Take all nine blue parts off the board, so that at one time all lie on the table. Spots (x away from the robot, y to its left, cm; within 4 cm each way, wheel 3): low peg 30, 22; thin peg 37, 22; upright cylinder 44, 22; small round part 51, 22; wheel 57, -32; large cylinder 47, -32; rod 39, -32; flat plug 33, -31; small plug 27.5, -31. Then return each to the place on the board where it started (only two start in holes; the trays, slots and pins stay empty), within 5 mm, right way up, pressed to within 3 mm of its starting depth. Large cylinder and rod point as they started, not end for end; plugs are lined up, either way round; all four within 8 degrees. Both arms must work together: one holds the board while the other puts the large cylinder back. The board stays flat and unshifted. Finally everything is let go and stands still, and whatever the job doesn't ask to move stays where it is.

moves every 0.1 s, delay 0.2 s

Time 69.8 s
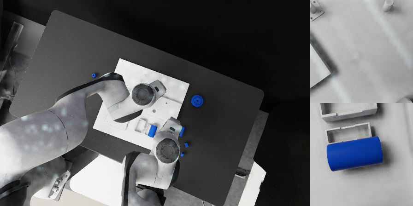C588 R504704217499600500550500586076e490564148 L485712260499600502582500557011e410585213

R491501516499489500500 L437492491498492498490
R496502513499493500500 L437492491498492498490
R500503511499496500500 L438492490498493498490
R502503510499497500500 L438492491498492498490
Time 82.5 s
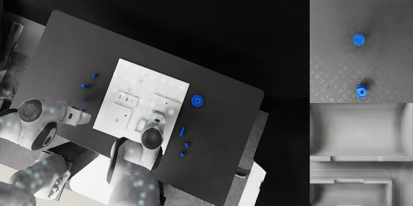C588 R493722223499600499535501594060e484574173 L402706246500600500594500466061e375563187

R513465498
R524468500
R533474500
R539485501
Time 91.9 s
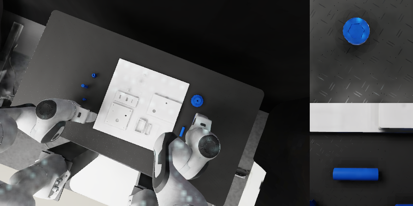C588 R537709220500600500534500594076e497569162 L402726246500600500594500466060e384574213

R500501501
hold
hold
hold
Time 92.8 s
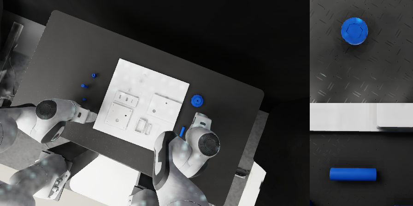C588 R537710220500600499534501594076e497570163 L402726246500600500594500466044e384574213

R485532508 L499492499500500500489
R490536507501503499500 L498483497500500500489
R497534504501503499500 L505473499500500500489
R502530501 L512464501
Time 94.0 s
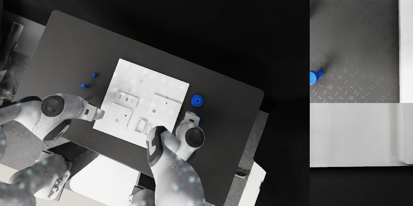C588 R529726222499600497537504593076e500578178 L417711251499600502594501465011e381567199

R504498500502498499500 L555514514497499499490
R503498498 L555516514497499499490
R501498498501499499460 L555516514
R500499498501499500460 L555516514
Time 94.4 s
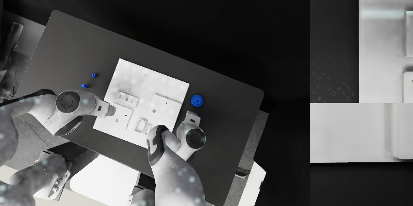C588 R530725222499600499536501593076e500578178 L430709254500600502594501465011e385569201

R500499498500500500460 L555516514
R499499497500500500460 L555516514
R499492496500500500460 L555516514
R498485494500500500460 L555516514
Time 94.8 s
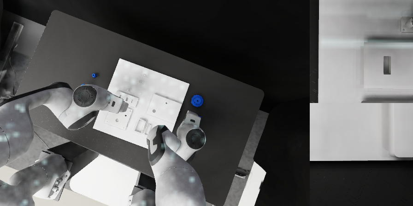C588 R530725222499600500536501593049e500578177 L444709258501600501594500466011e390572206

R497473494 L555517514
R494460494 L555518515
R481457491 L555521514
R467458489500498501490 L554524514
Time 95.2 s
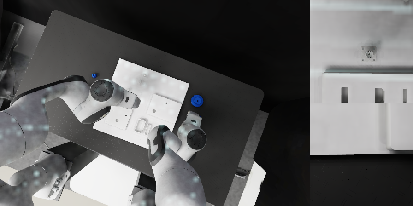C588 R531724222500600500536500593049e499577176 L457709262501600501594500466011e395576210

R455468485 L548533512
R450479482499499501490 L542540510
R451493481498499501490 L530542507
R455502482 L519541504
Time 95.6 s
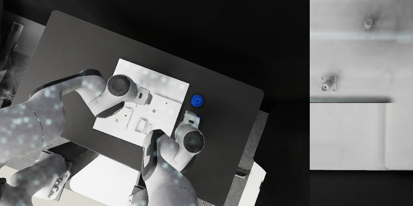C588 R525715222500600501534499594049e495572169 L470711266501600501594499466011e401581214

R469503486 L512533503
R478510490500500499490 L509524502
R486514493 L509517501
R490516495 L509514500
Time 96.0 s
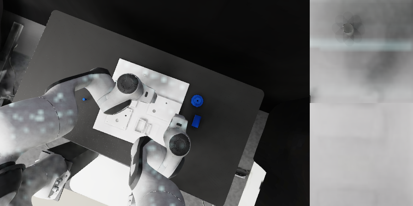C588 R515716219499600499532501595049e491570166 L474718267500600499594499466011e405587219

R494518495 L509514500
R498518496 L508513499
R501513497 L507512500
R502508499 L504508501
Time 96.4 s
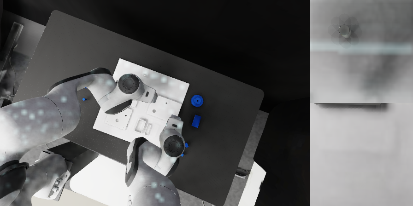C588 R511720217500600500532500595049e491572169 L475719267500600499594500466011e407588219

R501504501 L501503502
R501502502 L499499502
R500501503 L498498500
R500501502 L497500498
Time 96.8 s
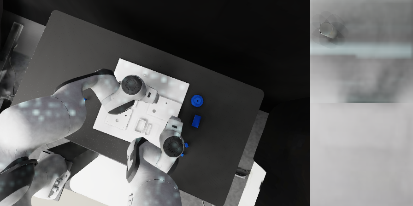C588 R511722216500600499533501594049e492573172 L476723267500600499594499466011e409591220

R500502502 L496502497
R500502501 L495504496
R501504500 L496504496
R501506500 L496503496
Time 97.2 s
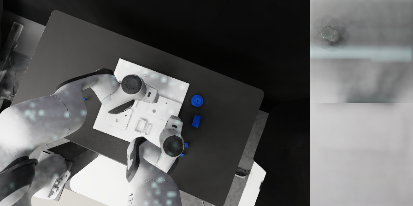C588 R511722217500600500533500595049e492573172 L476723268500600500594499466011e409591220

R501506500 L496501496
R500507500 L497500496
R500505500 L497500496
R500502500 L497500496
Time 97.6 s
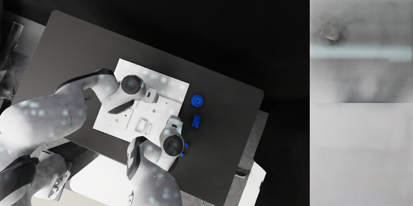C588 R511723217500600499533501595049e492574173 L476724268500600500594499466011e409591221

L497499496
L497499496
L497499496
L497499496
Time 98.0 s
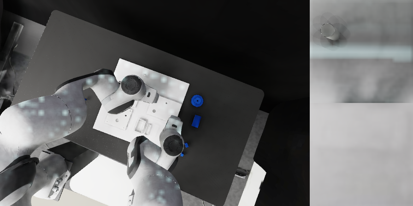C588 R511724217500600499533501595049e493575174 L476724268501600500594499466011e409591221

L497499496
L497499497
L497499497
L498499498
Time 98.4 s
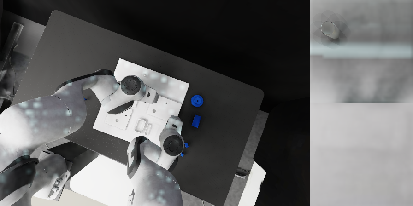C588 R511724217500600499533501595049e493575174 L476724267501600500594499466011e409591221

hold
hold
hold
hold
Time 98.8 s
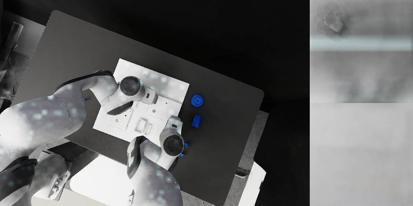C588 R511724217500600499533501595049e493575174 L475724267501600500594499466011e409591220

hold
R500499500500499500528 L502495503
R500497500500499500528 L504490504
R500497500500499500528 L504490504
R500497500500500500508 L504491504
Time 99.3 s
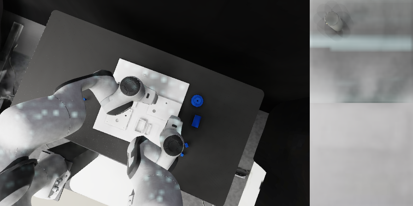C588 R511724217500600500533500595049e493575174 L475724266500600500594499466011e409590220

R500497500 L503494505
R500497500 L503497505
R499489497 L503498505
R498482494 L503498505
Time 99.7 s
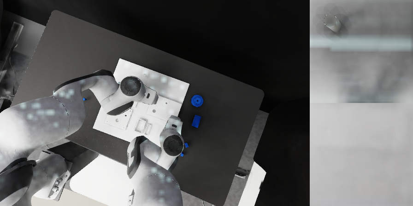C588 R511724217500600499532501595074e493575174 L475723266500600500594500466011e409590220

R499471495500502500500 L503498505
R498460497500504501500 L503498505
R500456501500512502500 L503498505
R500457505500519502500 L503498505
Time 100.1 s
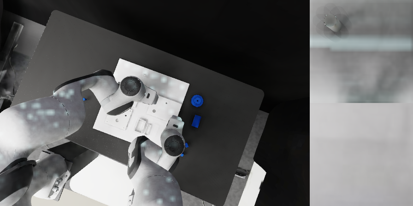C588 R513723217501600499533500595075e492574173 L475723266500600500594500466011e409590220

R504463508500524502500 L502500504
R507471510500526502500 L502503502
R510478513499527502500 L501506500
R512483516499527502500 L501507500
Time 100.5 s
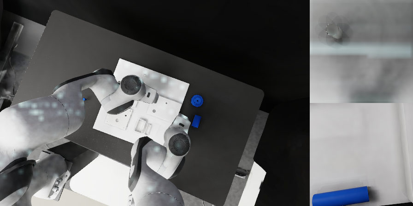C588 R516714221501600500548499587075e490570165 L476722267500600500594500466011e408590220

R513487517498527502500 L501507500
R514490519498527502500 L501507500
R515493519498527502500 L501507499
R516497520498528502500 L501507500
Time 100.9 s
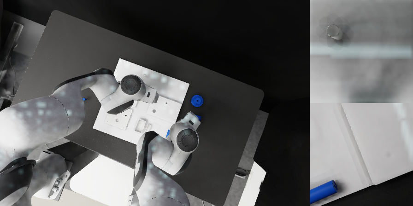C588 R521710225501600501567498574075e491569164 L476722268500600500594500466011e408590220

R517499520498529501500 L501507500
R518500521497529501500 L502506500
R518499521497529502500 L503504501
R518499522497529502500 L503501502
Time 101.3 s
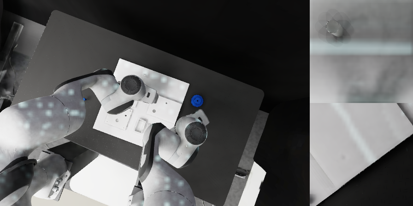C588 R527708232501600502584498555075e492570166 L475723267500600500594500466011e409590220

R517498522498529502484 L503500502
R517497522498529502484
R517497522498529502494
R517497522498529502509
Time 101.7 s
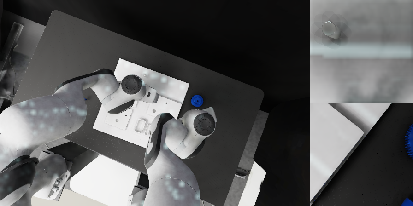C588 R535708239501600502596499527057e492574172 L476724268500600499594500466011e409591221

R518497522498529502500
R516497521498527502500
R511496516498521502500
R509496514498519502500
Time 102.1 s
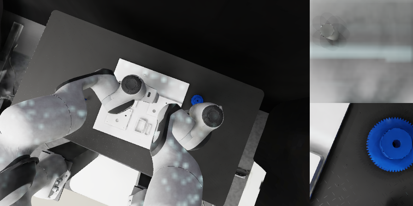C588 R540708245501600502600499504057e492576177 L476724268501600500594499466011e409591221

R507495512498517502500
R506495511498516502500
R505494510498515502500
R503494508498513502500
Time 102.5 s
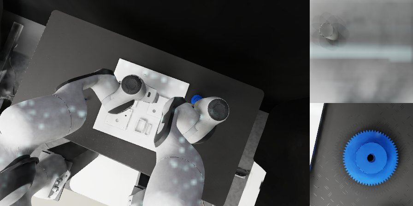C588 R545709249501600502599500486057e493579181 L476724268501600500594499466011e409591221

R502494507498512502500
R502494506498511501500
R503494507498512501500
R501494505499510502500e500500500
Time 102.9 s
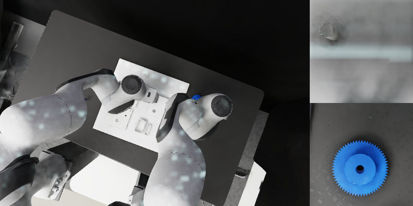C588 R548709252501600501597500475057e493581183 L476724268501600500594499466011e409591221

R499494504499508502500e500499499
R497494502499506502500
R497494500499505502500
R497493500499505502500
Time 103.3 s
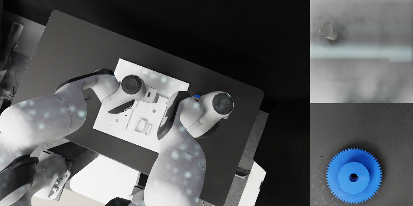C588 R549709254501600501595499470057e493582184 L476724268501600500594499466011e409591221

R497493500499504502500
R497493500499503502500
R498494499
R499495498
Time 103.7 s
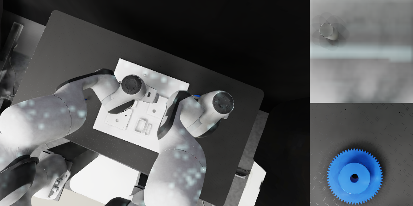C588 R549708254501600501594500467057e493582184 L476724268501600500594499466011e409591221

R499496497
R499496497
R498496498
R498496498
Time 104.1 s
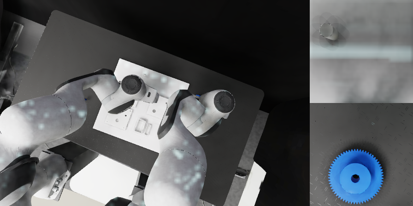C588 R549708254500600500594500466057e493582184 L476724268501600500594499466011e409591221

R498497498
R498499498
R499500497
R499501497
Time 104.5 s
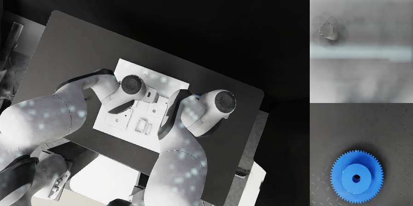C588 R549707255499600501594501465057e493582184 L476724268501600500594499466011e409591221

R499501497
R499501498
hold
hold
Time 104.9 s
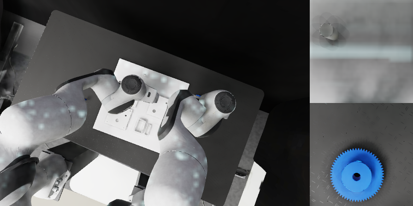C588 R549707254499600500594501466057e493582183 L476724268501600500594499466011e409591221

hold
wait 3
R502505505 L499500499500500500523
R504510509 L499500499500500500523
R507519516 L499500499500500500522
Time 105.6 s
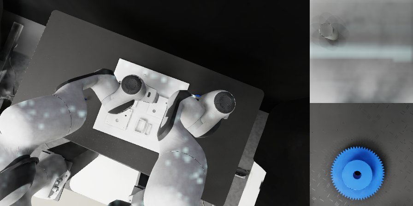C588 R548707254499600500594501466057e493581183 L476724268501600500594499466012e409591221

R510528524
R511538526 L499490499
R513546527 L498481498
R511547521 L495467498
